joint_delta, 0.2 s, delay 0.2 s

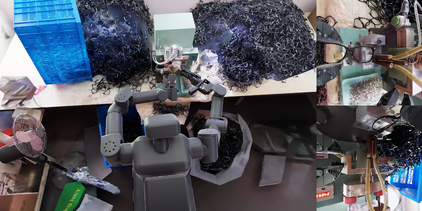R joints -37 -25 -6 -54 72 -57 5, 675 -222 280, 77 64 -6, 5 4 100, 27. L joints -83 5 -99 -82 130 4 72, 556 -118 199, 63 -5 -77, -5 -100 2, 46. Camera -192 14 1348, 47 -2 -88, -6 -100 -1

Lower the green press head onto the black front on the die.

R499497510514515502489499 L500500500500500500500490
